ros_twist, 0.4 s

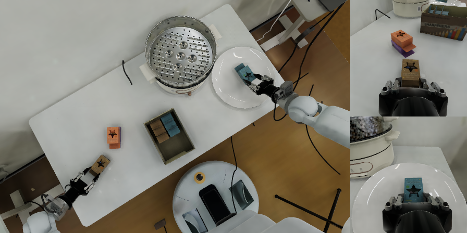R 500 -422 61, 77 4 -64, 6 -100 1, 46. L 499 420 34, 32 -67 -67, -93 -37 -7, 45. Camera 406 39 1059, 11 -6 -99, -52 -86 -1

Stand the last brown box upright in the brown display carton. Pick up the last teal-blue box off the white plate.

right_twist: {linear: {x: -0.078, y: 0.109, z: 0.153}, angular: {x: -0.24, y: -0.73, z: 0.70}}
right_gripper: {position: 0.043}
left_twist: {linear: {x: -0.034, y: -0.179, z: 0.163}, angular: {x: 0.97, y: -0.66, z: -0.96}}
left_gripper: {position: 0.042}
